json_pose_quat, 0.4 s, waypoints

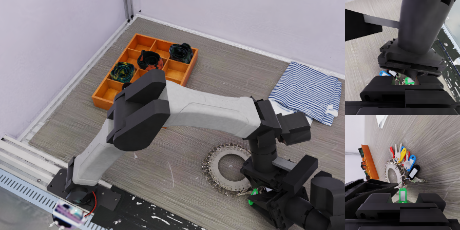R 146 -118 48, 43 59 -69, -36 -59 -73, 18. L 197 -110 49, -23 -43 -87, -91 41 3, 13. Camera -126 -3 719, 53 22 -82, 40 -92 1
{"right": {"position": [0.146, -0.118, 0.048], "rotation": [0.372, -0.881, 0.259, -0.134], "gripper": 0.018}, "left": {"position": [0.197, -0.110, 0.049], "rotation": [0.222, 0.527, -0.811, 0.124], "gripper": 0.013}}

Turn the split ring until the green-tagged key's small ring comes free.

{"right": {"position": [0.148, -0.117, 0.049], "rotation": [0.376, -0.879, 0.258, -0.139], "gripper": 0.000}, "left": {"position": [0.194, -0.102, 0.045], "rotation": [0.224, 0.526, -0.811, 0.124]}}
